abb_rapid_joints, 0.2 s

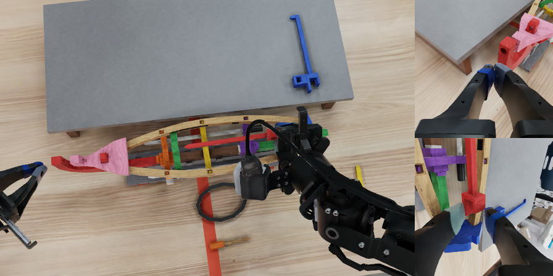R joints 24 45 -67 102 -16 7 -34, 311 -119 122, 70 15 -70, 70 3 71, 22. L joints -24 -46 54 32 -12 -41 -63, 304 243 118, 61 -73 -31, -77 -64 -1, 0. Camera 130 14 824, 26 -3 -97, -12 -99 0
T_ROB_R: MoveAbsJ [24.3,45.3,-67.4,101.9,-16.2,7.3,-33.5], vmax, fine, tool0;
T_ROB_R: g_MoveTo 22.5;
T_ROB_L: MoveAbsJ [-24.3,-46.4,54.3,32.1,-11.7,-41.1,-63.2], vmax, fine, tool0;
T_ROB_L: g_MoveTo 0.0;

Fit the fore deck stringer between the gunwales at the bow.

T_ROB_R: MoveAbsJ [24.3,44.0,-67.5,101.8,-16.7,7.4,-34.7], vmax, fine, tool0;
T_ROB_R: g_MoveTo 11.4;
T_ROB_L: MoveAbsJ [-23.2,-47.1,53.6,35.6,-13.7,-40.6,-60.3], vmax, fine, tool0;
